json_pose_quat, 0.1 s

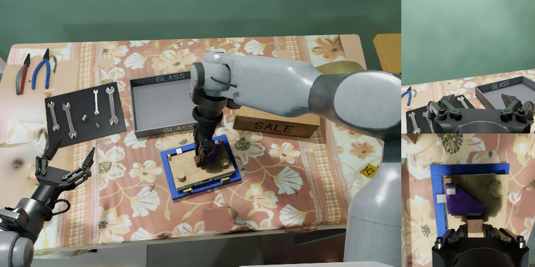R 415 20 57, -34 16 -93, -92 -26 29, 28. L 412 327 201, 93 -26 -26, -27 -96 -1, 89. Camera 117 26 916, 41 -1 -91, -4 -100 0
{"right": {"position": [0.415, 0.020, 0.057], "rotation": [0.042, 0.770, -0.609, -0.185], "gripper": 0.028}, "left": {"position": [0.412, 0.327, 0.201], "rotation": [0.082, 0.785, -0.111, 0.604], "gripper": 0.089}}

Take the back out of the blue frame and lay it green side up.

{"right": {"position": [0.414, 0.022, 0.057], "rotation": [0.047, 0.767, -0.611, -0.191], "gripper": 0.000}}
